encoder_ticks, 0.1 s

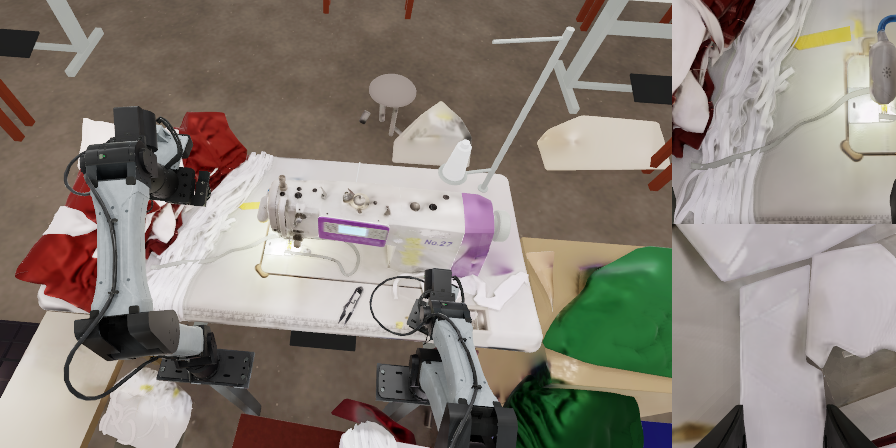R joints 0 46 17 -44 6 20, 148 -268 15, 28 -11 -95, -36 -93 0, 37. L joints 12 77 99 -85 6 12, 273 292 313, 47 0 -88, -1 -100 -1, 98. Camera -190 -45 964, 54 3 -84, 8 -100 2
2049,2573,2239,1543,2119,2277,37,2190,2923,3170,1086,2114,2180,98

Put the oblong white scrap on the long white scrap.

2006,2545,2333,1422,2106,2239,0,2190,2923,3170,1086,2114,2180,98
